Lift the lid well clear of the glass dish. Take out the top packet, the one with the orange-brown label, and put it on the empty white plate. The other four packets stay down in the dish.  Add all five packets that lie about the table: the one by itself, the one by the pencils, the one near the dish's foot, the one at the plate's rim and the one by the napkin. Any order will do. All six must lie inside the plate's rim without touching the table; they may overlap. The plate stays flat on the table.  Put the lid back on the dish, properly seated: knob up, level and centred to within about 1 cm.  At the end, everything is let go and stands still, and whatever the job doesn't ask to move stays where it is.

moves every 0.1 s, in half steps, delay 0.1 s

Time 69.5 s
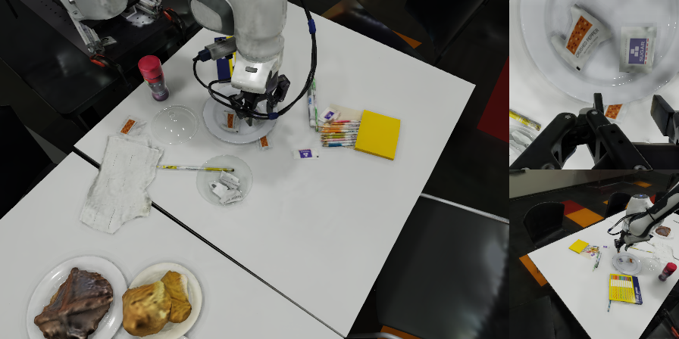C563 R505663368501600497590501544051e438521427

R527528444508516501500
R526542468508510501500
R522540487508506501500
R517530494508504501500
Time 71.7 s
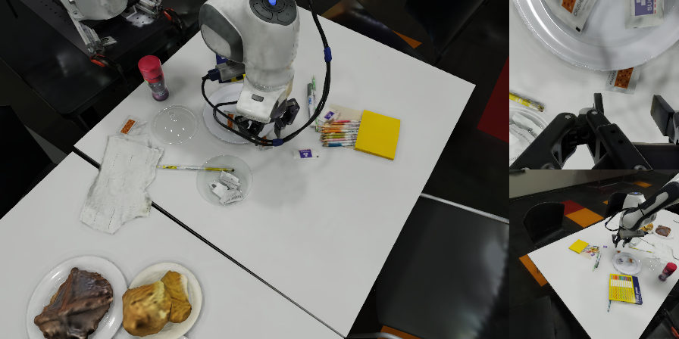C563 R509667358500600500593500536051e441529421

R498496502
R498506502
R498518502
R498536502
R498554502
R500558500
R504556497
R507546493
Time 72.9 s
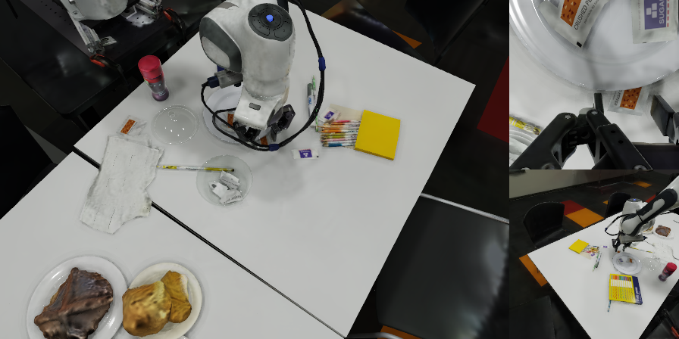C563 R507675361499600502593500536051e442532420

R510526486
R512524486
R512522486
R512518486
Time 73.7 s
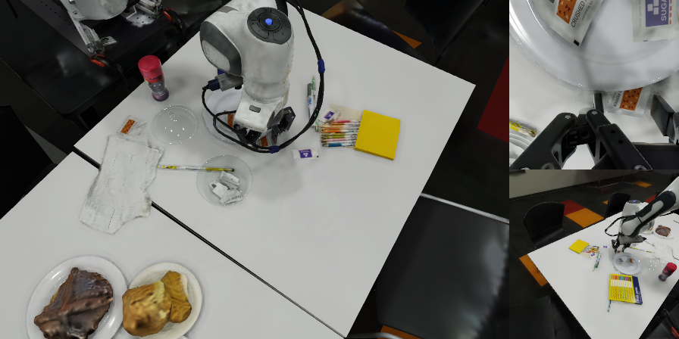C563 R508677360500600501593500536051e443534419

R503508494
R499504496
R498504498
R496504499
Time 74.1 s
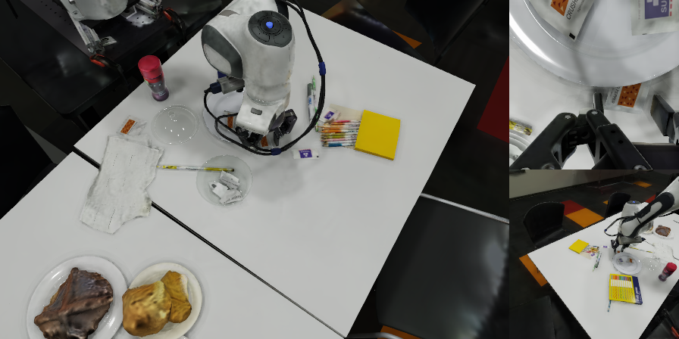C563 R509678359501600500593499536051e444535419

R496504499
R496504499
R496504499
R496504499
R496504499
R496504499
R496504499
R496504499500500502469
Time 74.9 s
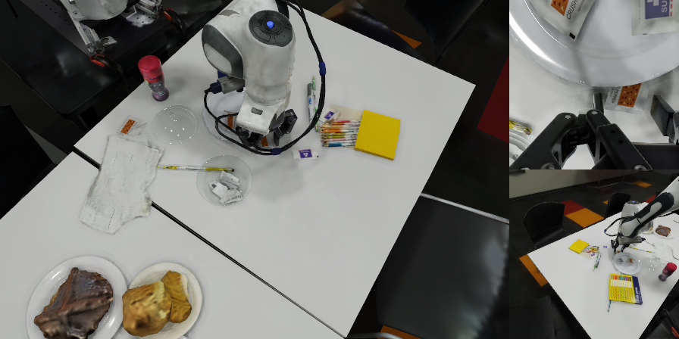C563 R509678359501600500593499536051e444535419

R496504499500500502469
R496504501500500502472
R499504508502500502481
R499504508502500502482
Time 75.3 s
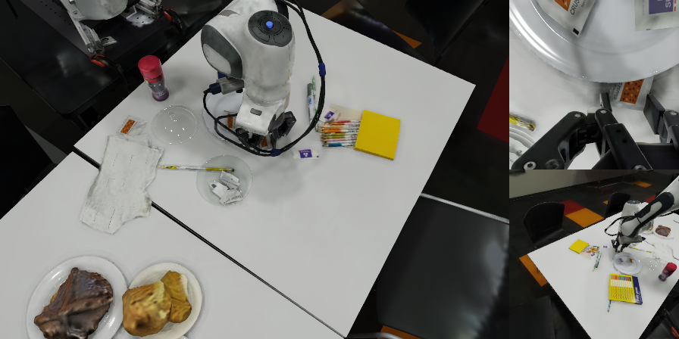C563 R508677358501600499593500536038e444535419

R499504508502500502483
R499496506502500502483
R500488502
R506486485
R510486468
R514478456
R514470452
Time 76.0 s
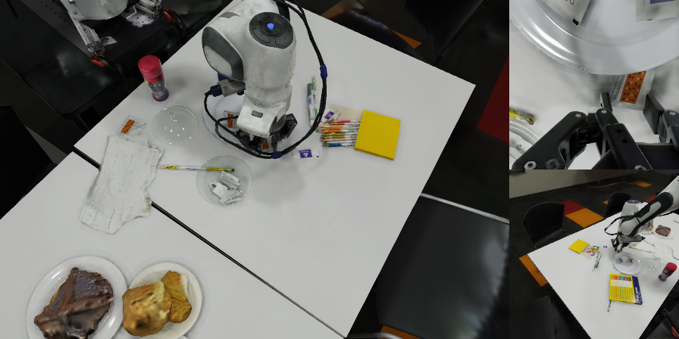C563 R509677355501600498594500535037e444536418

R509448464
R505430481
R501428494
R497432506506498501490
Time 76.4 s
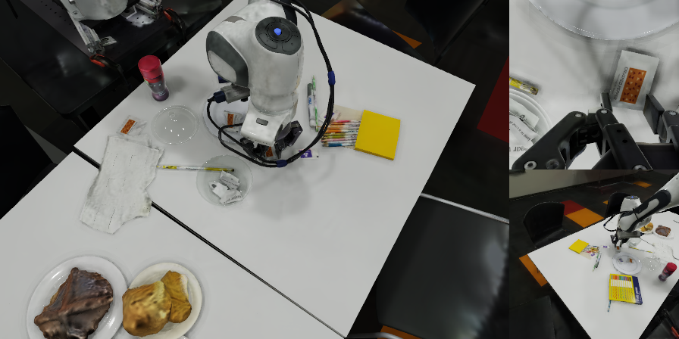C563 R511674349501600497594500535037e444537417

R494442513506498501490
R490452516506498501490
R488462518506498501490
R488466518506498503490
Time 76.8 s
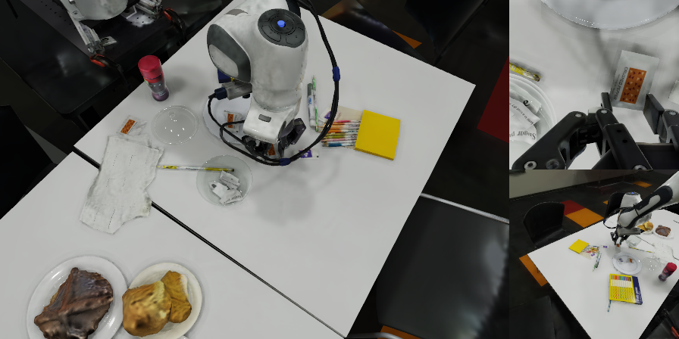C563 R512670348501600497594500535037e444536418

R489466520506498503490
R489466520506498503490
R490468516
R494476515
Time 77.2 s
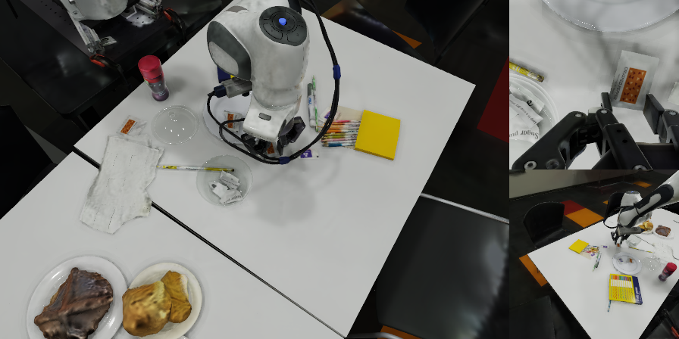C563 R511668348499600498594501535037e443535418

R494488513
R495498511
R497504506
R500506502
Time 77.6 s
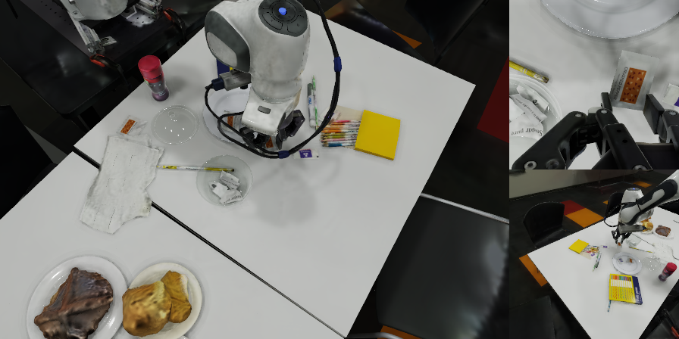C563 R510665350499600500593501536037e442532419

R504504497
R505502495
R505502495
R505502495
R505502495
R505502495
R505502495
R505502495
R505502495
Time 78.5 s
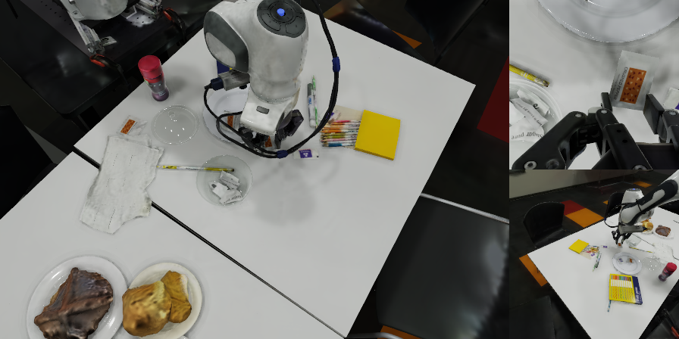C563 R510665351499600500593501536037e442532419

R503502495
R504504497
R502504498
R502504498
R499504510500494500490
R497504521500488500490
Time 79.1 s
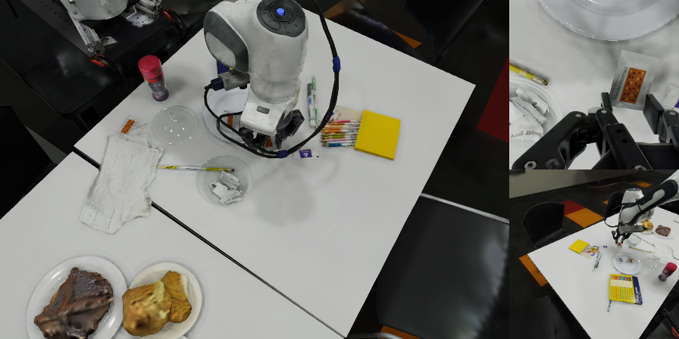C563 R510665350500600500593501536037e442532419

R488504556500470500490
R478504590500454500490
R462500631500434500490
R447490659498420502490
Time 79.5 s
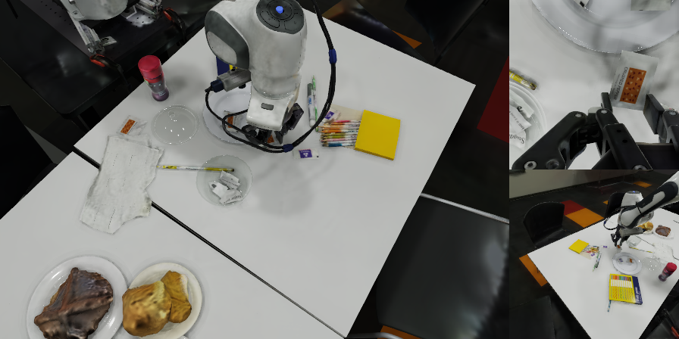C563 R512668357501600501587499550037e441531420

R438486668496416503490
R432488667496416503490
R437502632496440503490
R445518596496464503490
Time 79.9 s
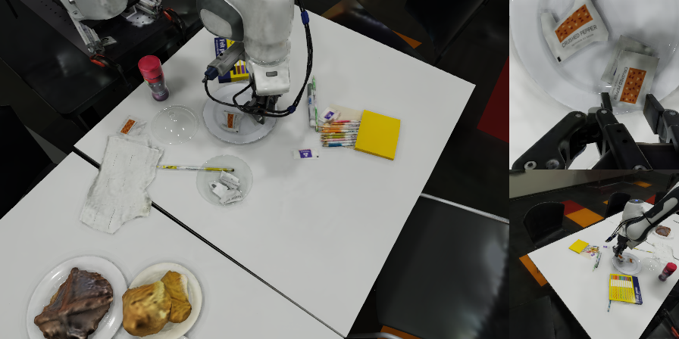C563 R508670379501600501561498579037e439524425

R457522554496482503490
R469520526496490503490
R479510511496494503514
R486504504496496503513
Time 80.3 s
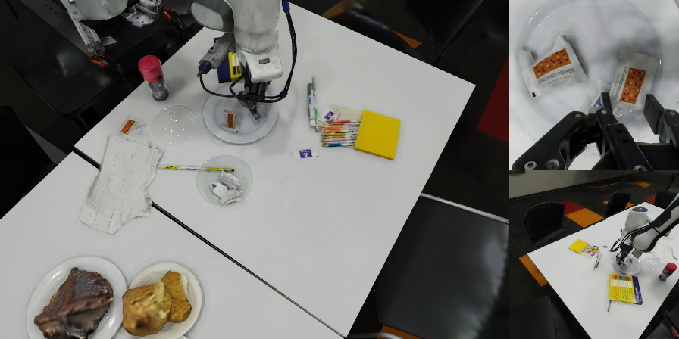C563 R504674388501600502553498585037e438522427

R488502500494496503513
R488502500494496503506
R488502500496496503500
R488502500
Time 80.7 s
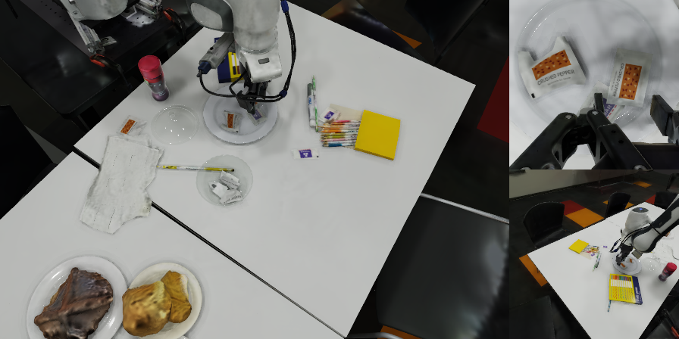C563 R503674389501600502552498586050e438522427

R490500501
R492500501
R496498501
R498496502
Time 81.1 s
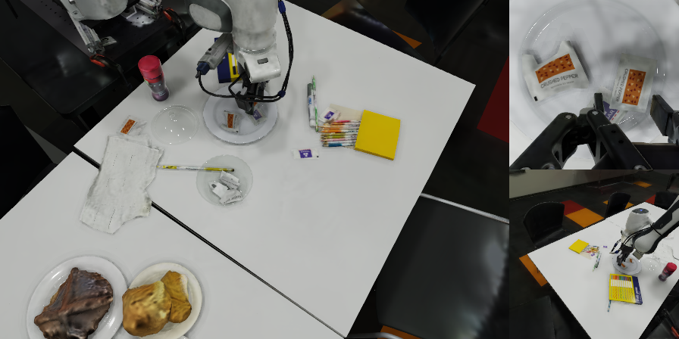C563 R502674388500600501550499587050e438522427

R500494500
R500494500
R500494500
R500494500
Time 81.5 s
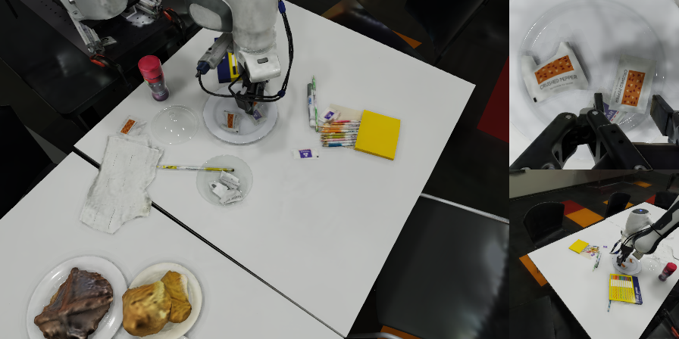C563 R502675389500600500550500586050e438522427

R500494500
R498496500
hold
hold
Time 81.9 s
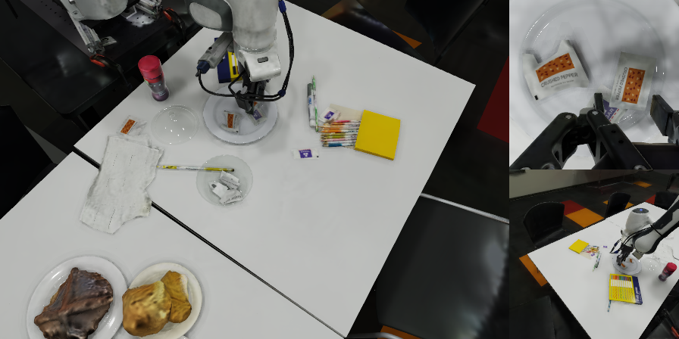C563 R502674388500600500551500586050e438521427

hold
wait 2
R500488498
R502478498
R516456482500496500500
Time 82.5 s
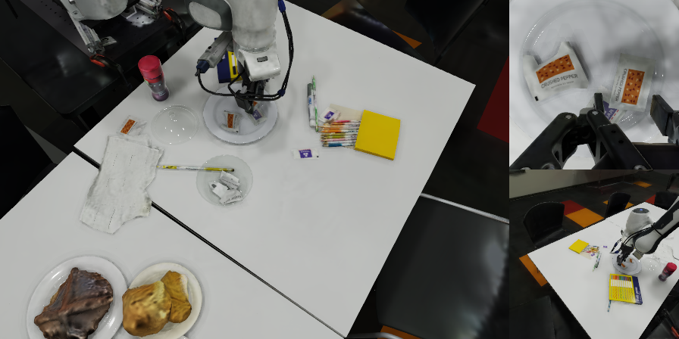C563 R502673388500600500551500586050e438521428

R526438468500492500500
R556442436500470502492
R582452408502448502492
R605476385504430501494
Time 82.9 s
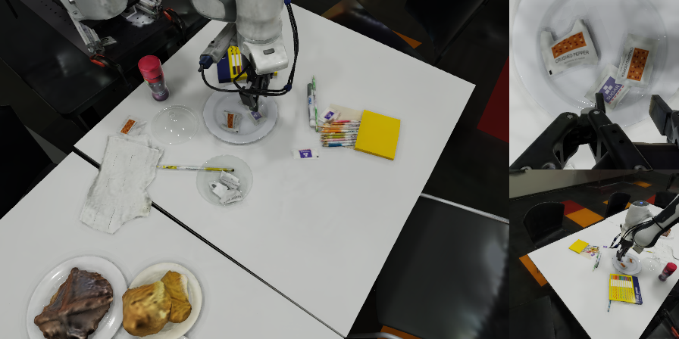C563 R506665383500600498545502589045e436519428

R617500371506422501500
R621522370506424501500
R622538374508428501500
R605546395508440501500
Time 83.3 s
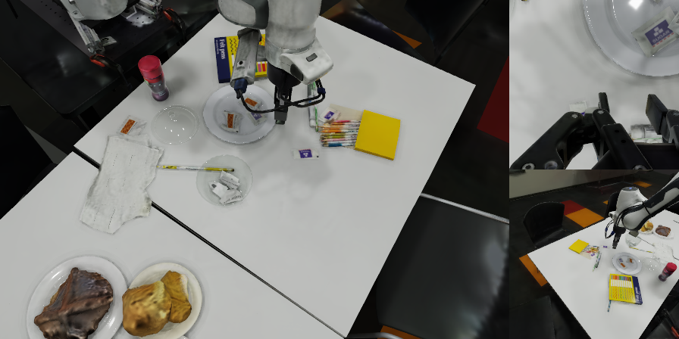C563 R519659367499600496510504599042e438526423

R591548413508452499500
R566548440508470499500
R547548461508482497500
R531540478508490497500
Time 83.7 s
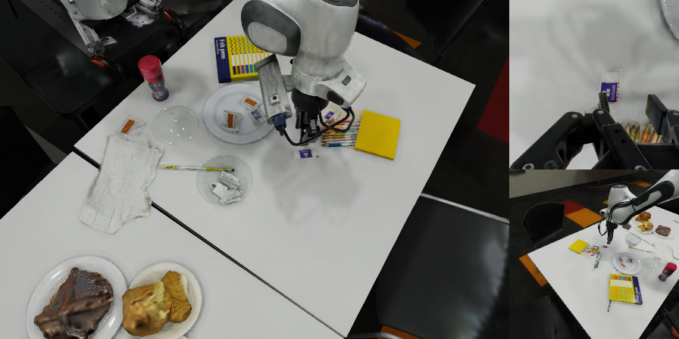C563 R529662356499600496488503599042e443538416

R520532487508494499500
R515522492508496499500
R513518494506496499500
R513516494506496499500
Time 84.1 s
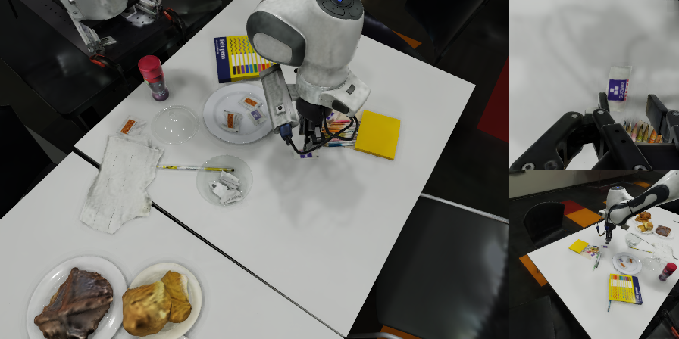C563 R531664354499600497487503599042e444542414

R512518496506496499500
R509518495506496497500
R507514493
R505506493
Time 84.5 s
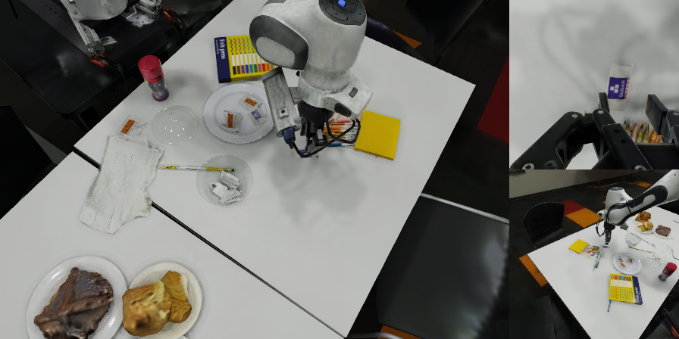C563 R532666354499600499485501599042e445544413

R504500497
R502494502
R501494506
R499494506
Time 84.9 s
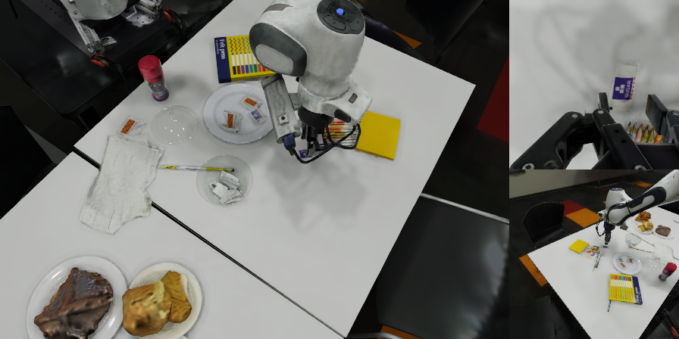C563 R533667353501600500485500599042e445546412

R497496505
R494496503
R494496503
R494496503
R494496503
R494496503
R494508501500504502500
R494518501500508502500
R496536499500510502500
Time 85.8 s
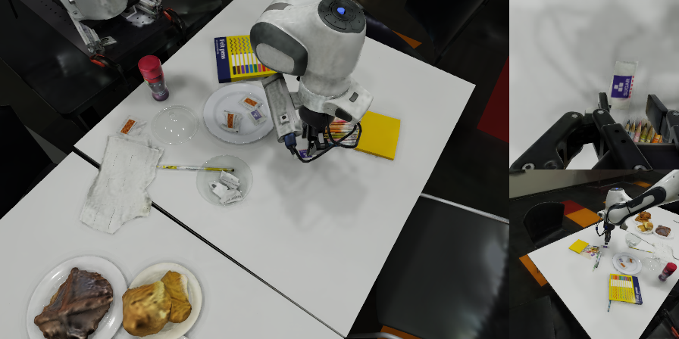C563 R533667353500600500485500599042e445546412

R498552498500514500500
R500556498500512500500
R506552497498508498500
R511542494497506496500
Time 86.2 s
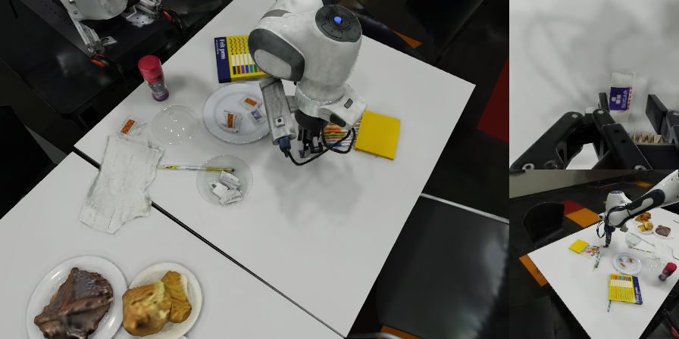C563 R530671354498600501488499599042e445548412

R515534492495506497500
R517528490495506495500
R517526490495506495500
R517526490495504495500
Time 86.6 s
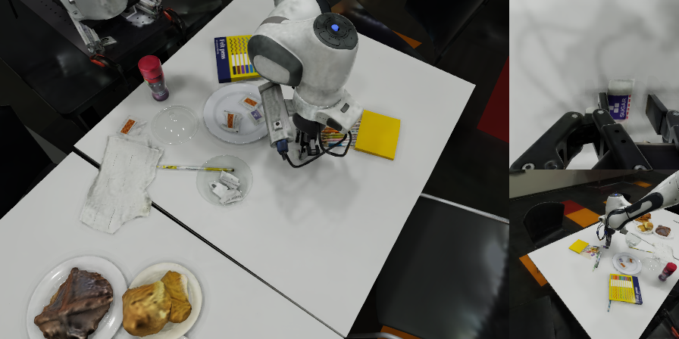C563 R530674355498600502489498599042e446549411

R517526490495504495500
R517524490495504495500
R517522490495504495500
R516520488495504497500
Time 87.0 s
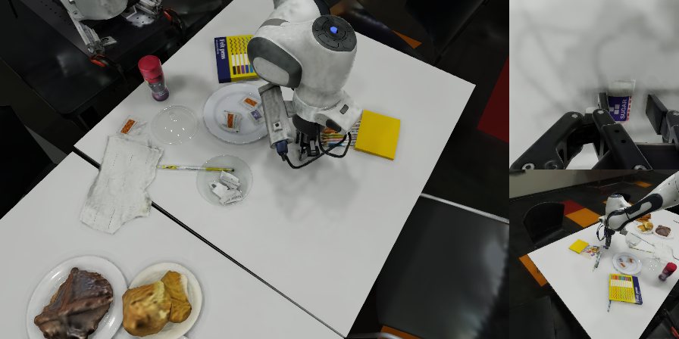C563 R530675355498600501489498599042e446550411

R514518488495504497500
R515516490497504496500
R513512492
R509506493
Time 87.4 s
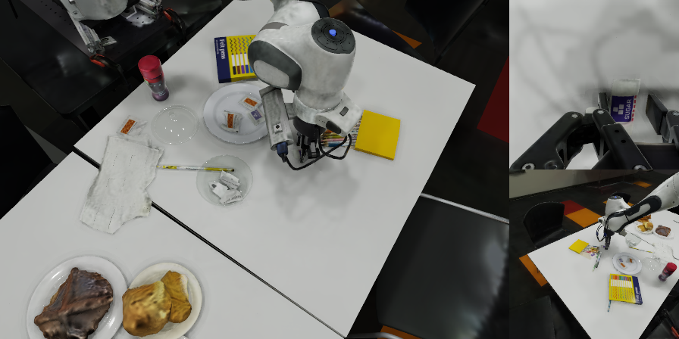C563 R531677354499600500490500599042e446551411

R503504495
hold
hold
R498504502
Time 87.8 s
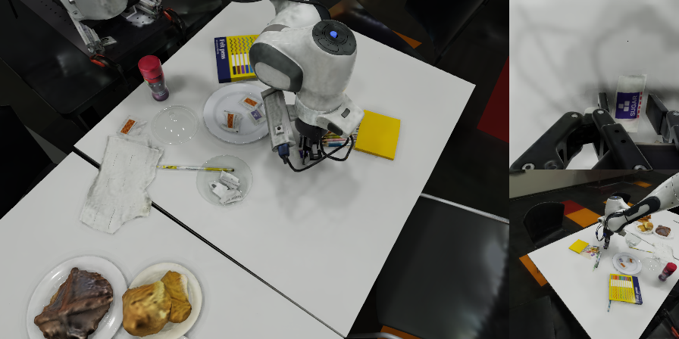C563 R532677353500600500491500600042e447552411

R498504502
R498504502
R498504502
R498504502
R498502502
R498502502
R498502502
R498504502500500500469
R498504502500500500469
R498504502500500500472
R496506501500498502481
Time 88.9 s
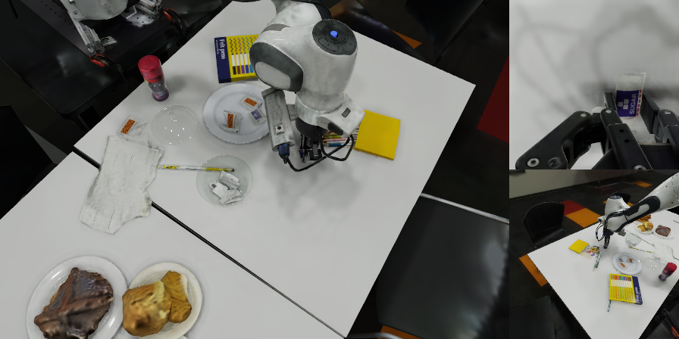C563 R532677353500600500491500600028e447552411

R494506501500498502485
R494506501500498502485
R494492501500500502486
R494480499
R494454499
R494430499
R494422499
R494416501
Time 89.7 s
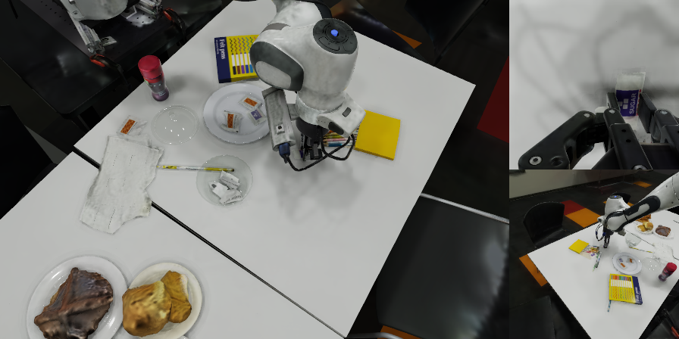C563 R533676353501600500491500600025e447551412

R491426505
R489440508
R489454512
R488460514
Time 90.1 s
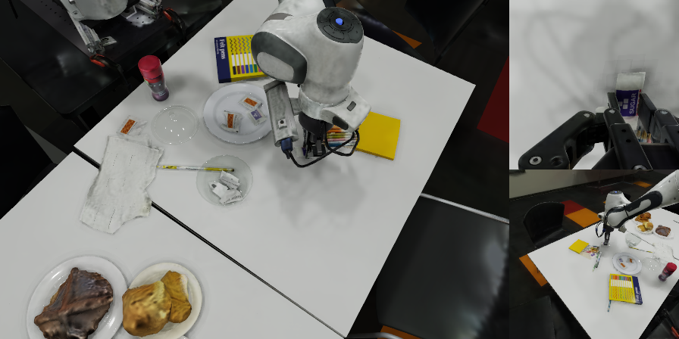C563 R533671352501600499491501600025e446549412

R488462514
R488462514
R489462512
R491470511
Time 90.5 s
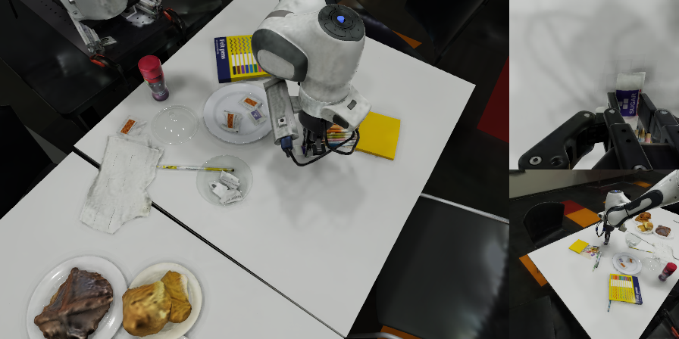C563 R533669352500600499491501600025e446548412

R493480507
R494494503
R496504501
R500508500
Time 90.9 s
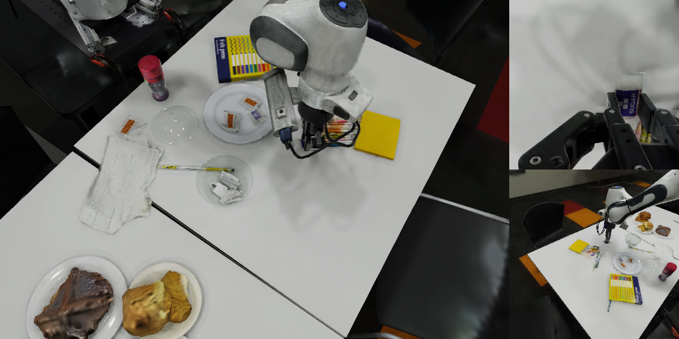C563 R532665353499600500491500600025e445544413

R504508497
R508504497
R509504495
R509504495
R507504493
R507504493
R507504493
R500504500498498498490
R491504509498496498490
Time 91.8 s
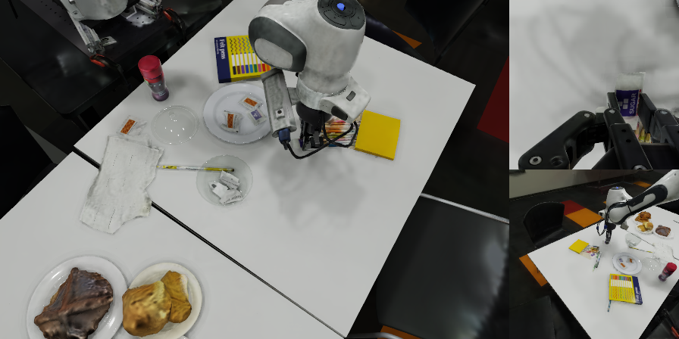C563 R531666354499600500491500600025e444544413

R466504531500490498490
R441504553500484500490
R404498580500478500490
R377488602498474502490
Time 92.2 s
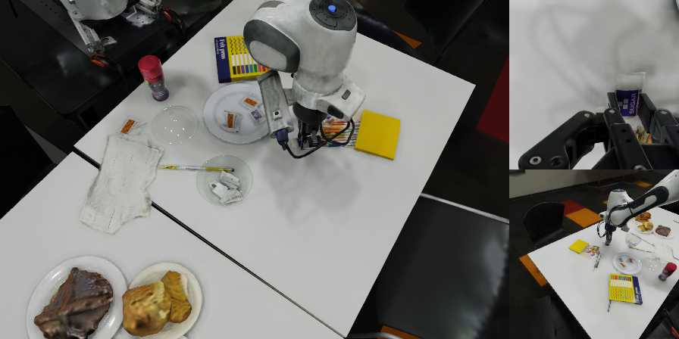C563 R529668357501600501486499599025e443542413

R357480617496470503490
R344476625495468505490
R338474629495466505490
R338474629495466505490
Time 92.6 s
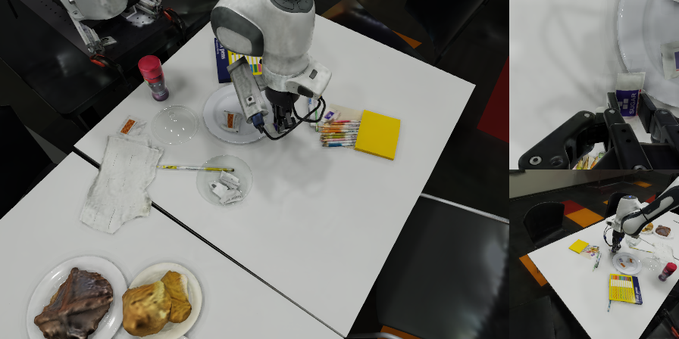C563 R515669371502600502473499596025e436530416

R347482622494468503490
R358490612494470503490
R386506584494480503490
R415518560496488501490
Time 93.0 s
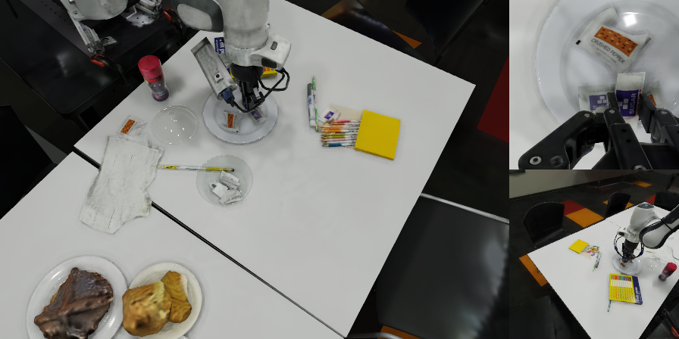C563 R496670387501600502459499591025e429519422

R446518532496494501490
R465516513
R480508501494498501514
R488502498494500501513
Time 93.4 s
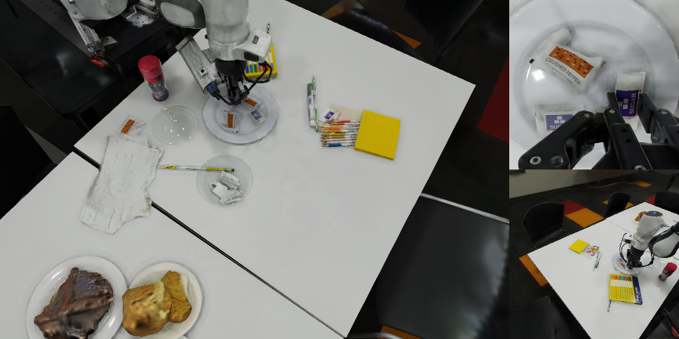C563 R489674393501600502455499589025e427517423

R492500499494500501513
R494500501496500501505
R494500501
R494500501
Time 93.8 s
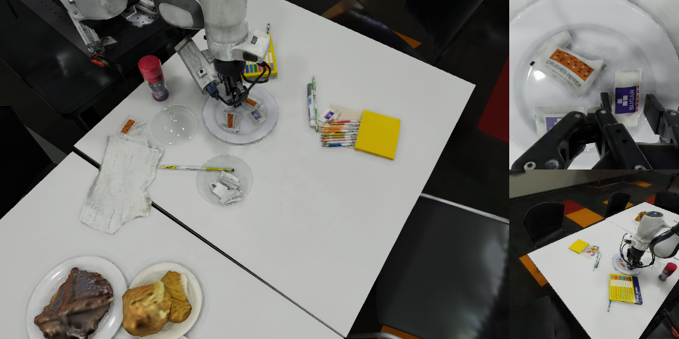C563 R489674393501600501455499589038e427517423

R494500501
R494498503
R496498501
R498496500
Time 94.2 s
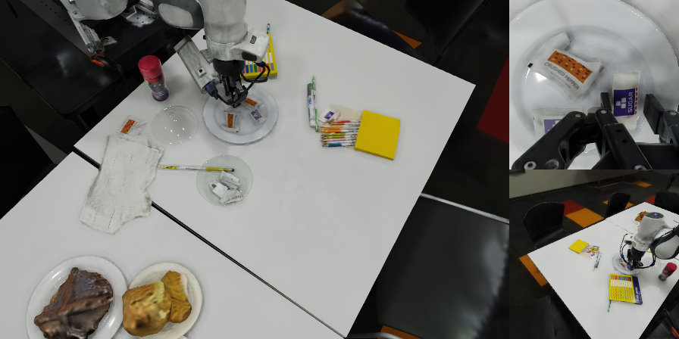C563 R488674393501600500455500589038e428518423

R498496498
R498494498
R498494498
R500494498
R498496500
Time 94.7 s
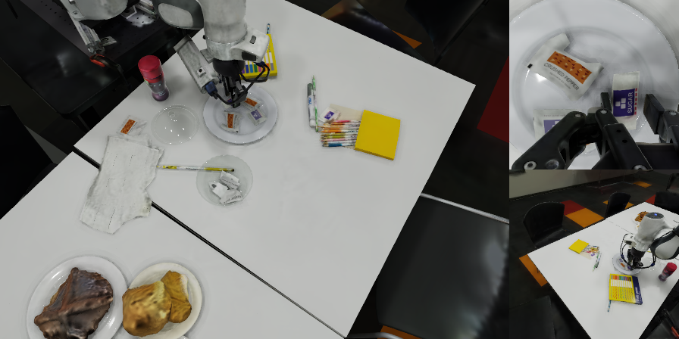C563 R488674393501600500455500589038e428517423

hold
hold
hold
R502488500
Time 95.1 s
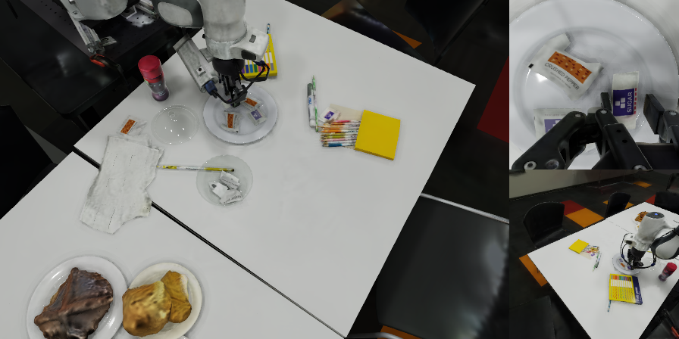C563 R488674393501600500455501589038e428517424

R504474499
R530452498500498502500
R554434497500496502500
R602442494503488504513
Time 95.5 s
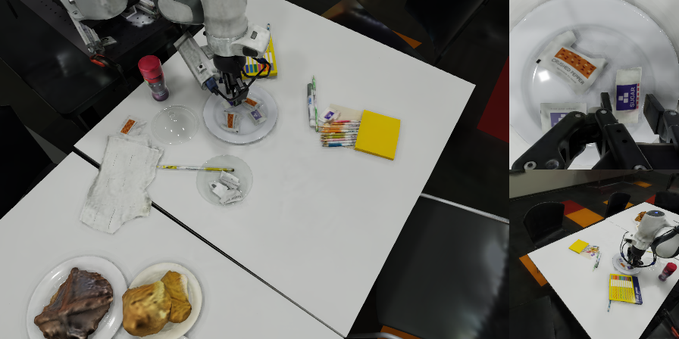C563 R490671392501600498454502589038e427516425

R641456486505478503513
R669480483505472503512
R687502482506470503500
R695522481510468503500
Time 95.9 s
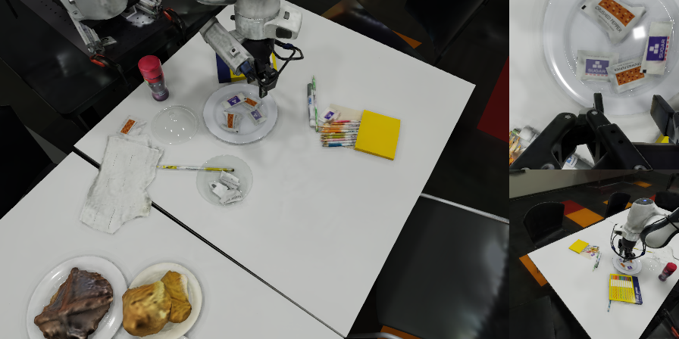C563 R507661391501600495446505584051e430516428

R699534479512468502500
R694538475512468502500
R688540474510470503500
R660542478510476503500
